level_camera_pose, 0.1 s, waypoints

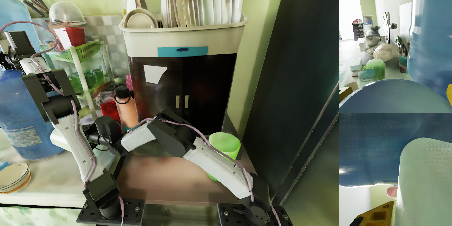R -408 405 533, -93 1 37, 1 100 -2, 9. L -694 112 654, -95 0 32, 32 -1 95, 94. Camera 559, -2 52 86, 100 3 0
R398601383407501537501600498009 L327528414405500532532499595094

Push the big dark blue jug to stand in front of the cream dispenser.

R398605385408499538499600501000 L327531415405503532532501595094
